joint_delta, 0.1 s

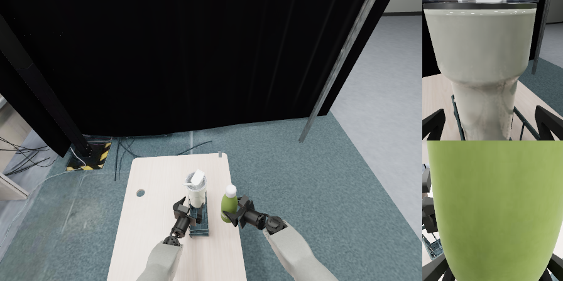R joints -2 -13 24 66 -3 10 32, 542 -24 200, 57 75 -34, 80 -60 -1, 71. L joints 5 8 -17 -45 11 -38 12, 583 139 154, 93 -36 -9, -37 -93 0, 88. Torso joints -92. Base. Camera 158 59 1069, 66 0 -75, 0 -100 0

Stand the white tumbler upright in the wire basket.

R530505499563509464461459 L479510503465504504499501
